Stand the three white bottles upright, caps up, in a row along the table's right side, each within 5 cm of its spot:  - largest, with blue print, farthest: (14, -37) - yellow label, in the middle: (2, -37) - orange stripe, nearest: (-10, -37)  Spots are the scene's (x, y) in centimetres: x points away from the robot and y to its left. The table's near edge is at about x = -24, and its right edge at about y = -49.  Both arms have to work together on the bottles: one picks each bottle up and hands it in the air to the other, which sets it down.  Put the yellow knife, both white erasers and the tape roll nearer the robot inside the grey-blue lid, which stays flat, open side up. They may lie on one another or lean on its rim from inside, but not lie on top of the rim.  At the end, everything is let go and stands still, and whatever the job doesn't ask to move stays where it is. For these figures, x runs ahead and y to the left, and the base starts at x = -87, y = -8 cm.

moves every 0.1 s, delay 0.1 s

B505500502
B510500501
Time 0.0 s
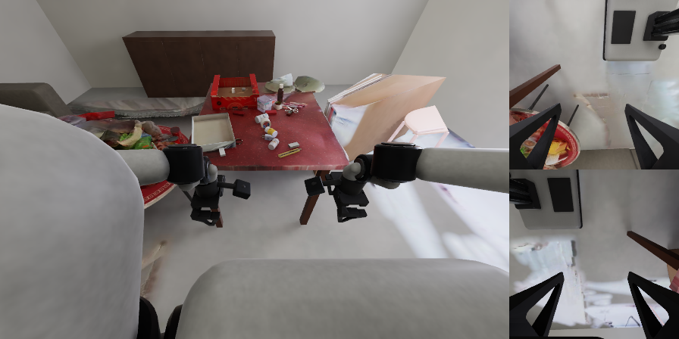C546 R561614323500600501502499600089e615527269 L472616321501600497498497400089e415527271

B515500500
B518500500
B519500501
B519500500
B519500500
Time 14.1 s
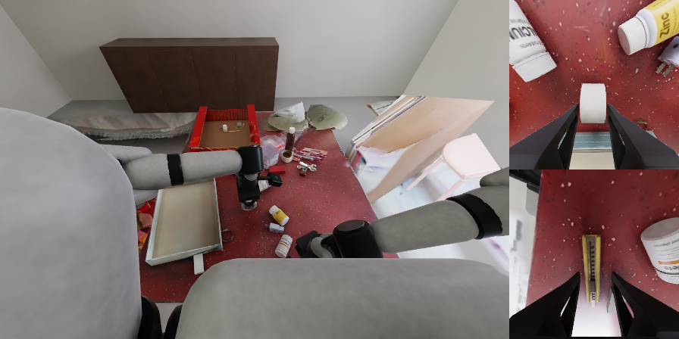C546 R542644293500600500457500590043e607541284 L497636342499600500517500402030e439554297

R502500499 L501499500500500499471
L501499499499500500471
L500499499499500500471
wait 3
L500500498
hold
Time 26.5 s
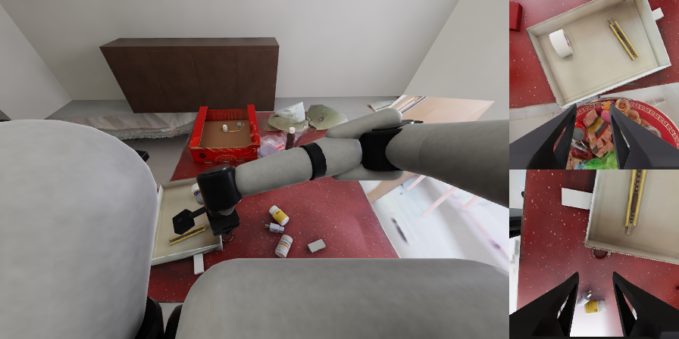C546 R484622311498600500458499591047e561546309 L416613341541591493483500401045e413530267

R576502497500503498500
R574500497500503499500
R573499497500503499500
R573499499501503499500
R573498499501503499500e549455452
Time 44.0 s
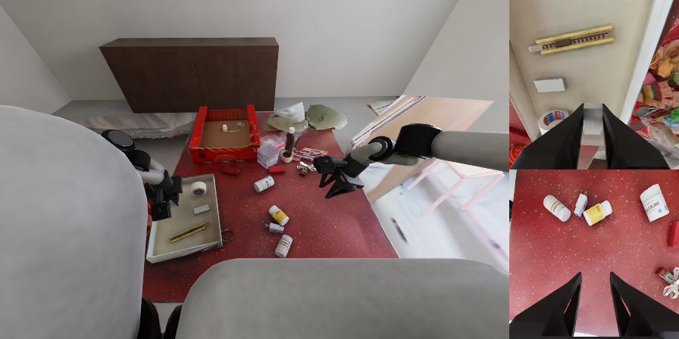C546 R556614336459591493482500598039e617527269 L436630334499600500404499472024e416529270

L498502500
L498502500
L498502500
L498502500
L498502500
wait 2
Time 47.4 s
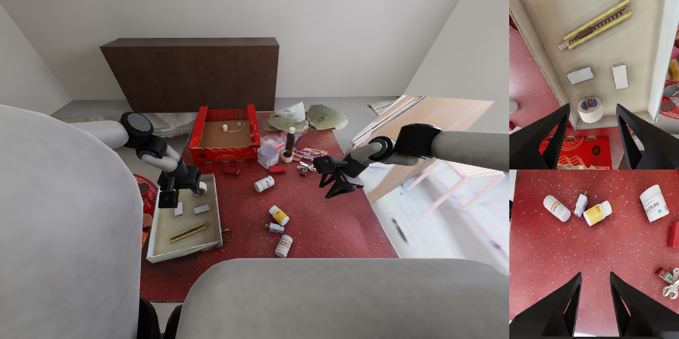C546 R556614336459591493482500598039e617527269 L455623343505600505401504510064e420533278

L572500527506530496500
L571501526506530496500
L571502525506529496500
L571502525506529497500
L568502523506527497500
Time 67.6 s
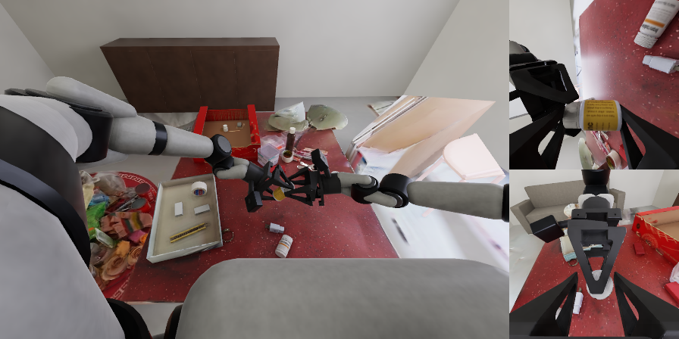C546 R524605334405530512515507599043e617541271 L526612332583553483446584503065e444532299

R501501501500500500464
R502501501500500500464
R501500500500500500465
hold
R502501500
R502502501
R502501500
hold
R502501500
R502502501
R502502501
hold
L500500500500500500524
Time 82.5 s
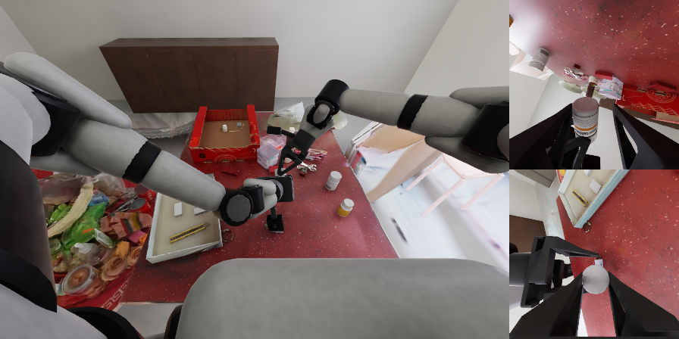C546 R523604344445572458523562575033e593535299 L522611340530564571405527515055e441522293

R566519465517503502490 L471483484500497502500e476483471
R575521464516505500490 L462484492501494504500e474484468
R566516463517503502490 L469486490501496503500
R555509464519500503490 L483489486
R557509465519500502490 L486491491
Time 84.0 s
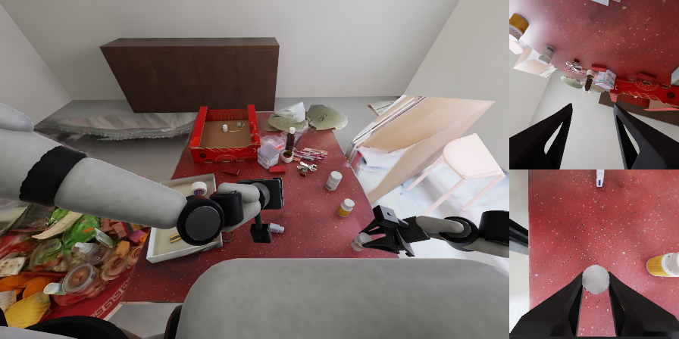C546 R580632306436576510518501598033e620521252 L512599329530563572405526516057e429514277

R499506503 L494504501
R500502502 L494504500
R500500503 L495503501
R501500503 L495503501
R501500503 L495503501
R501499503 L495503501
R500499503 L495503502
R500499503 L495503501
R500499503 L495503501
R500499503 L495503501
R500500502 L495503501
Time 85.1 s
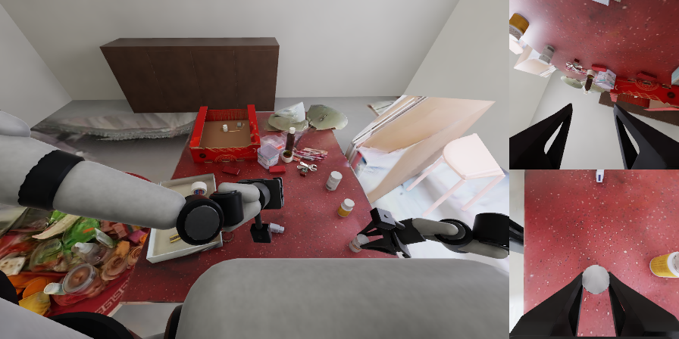C546 R580634306436576510517501598033e620523253 L512600329529564571405527516057e428515276

L495503501
L496503501
L497503501
L498502500
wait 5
R500500500500500499528
R500500500500500500528
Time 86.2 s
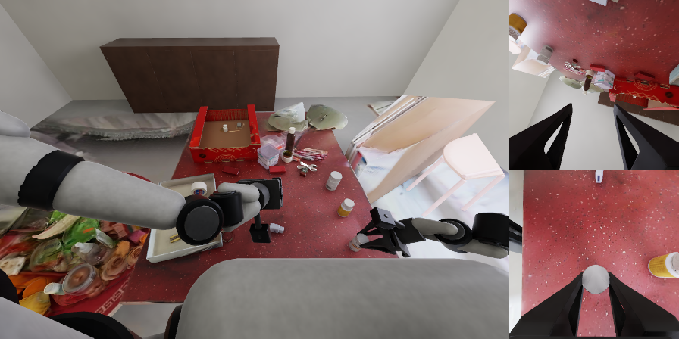C546 R580634306436576511517500599033e620523253 L511600329528564572405526515057e428515276

R500499500500500500526
R499499500500500500508
hold
hold
hold
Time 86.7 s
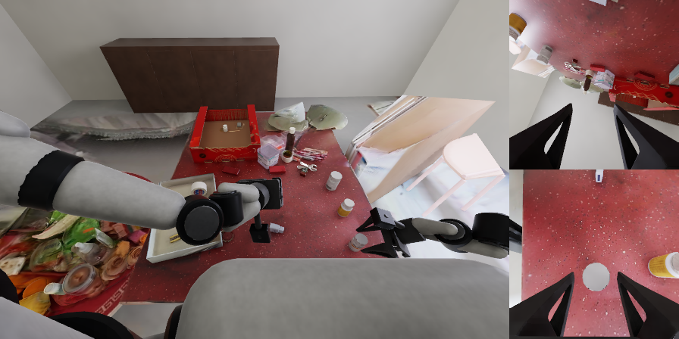C546 R580634306436576511517500599059e620523252 L511600330528564572404526515057e428515276

R505488499
R511477498
R513464497
R511459497
R506464498
R504473498
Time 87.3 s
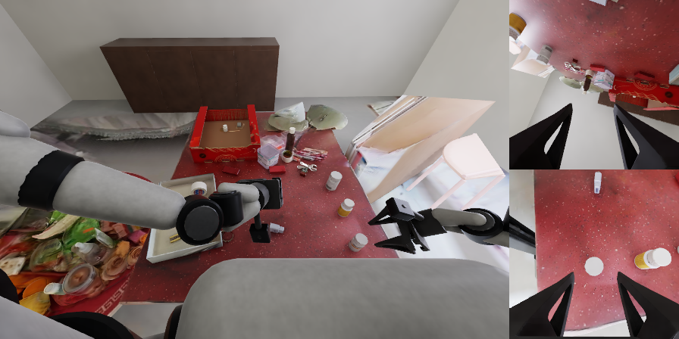C546 R584621306437577512517499599059e618515247 L511600330528564572404526514057e428515276

R500486498
R499494499
R498498498
R498499498
hold
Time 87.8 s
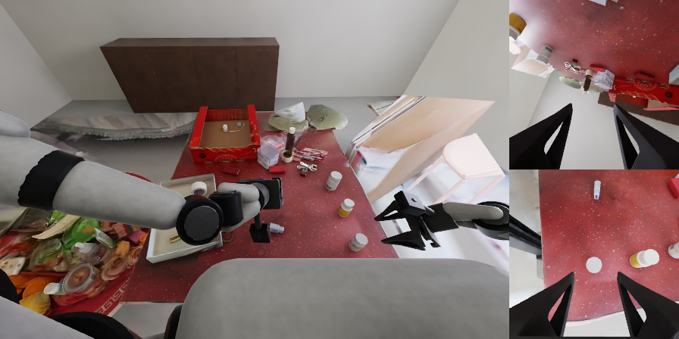C546 R585616306437577512517499598059e617511243 L511600330528564572404526514057e428515276

hold
hold
hold
hold
hold
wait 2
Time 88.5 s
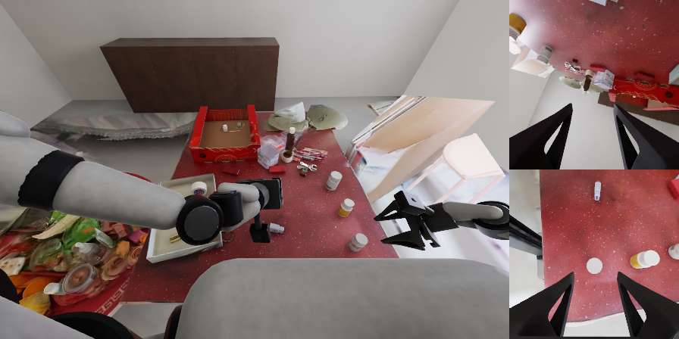C546 R585616306436576511517500599060e617511243 L511600330528564572404526514057e428516276

hold
hold
hold
hold
hold
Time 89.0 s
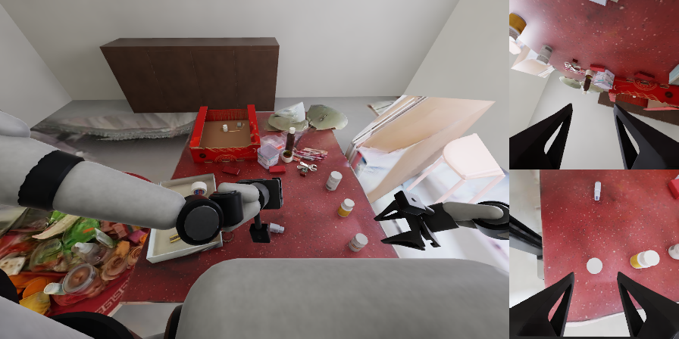C546 R585616306436576511517500599060e617511243 L511600330528564572404526514057e428516276

hold
hold
hold
hold
hold
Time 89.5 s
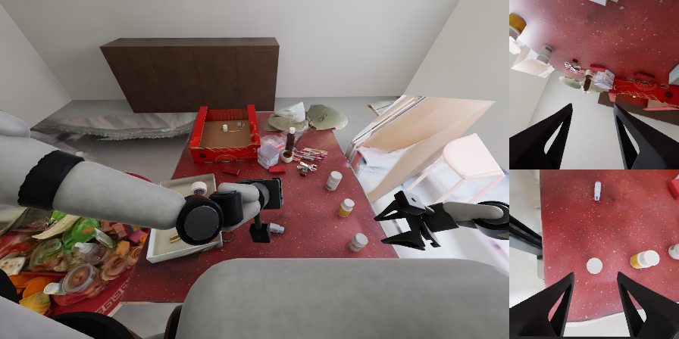C546 R585616306436576511517500599060e617511243 L511600330528564572404526514057e428516276

done
